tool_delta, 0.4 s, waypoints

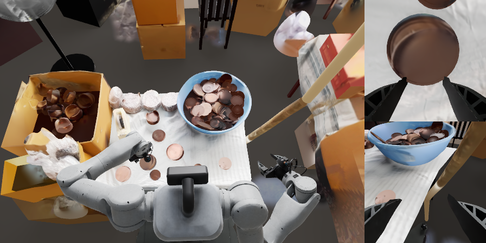R 405 1101 356, -33 60 73, 91 0 41, 82. L -247 1252 421, -5 100 6, -73 0 -68, 61. Camera 1264, -1 89 46, 100 2 0

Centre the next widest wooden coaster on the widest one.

R500488508510494481444 L497503491500502497499
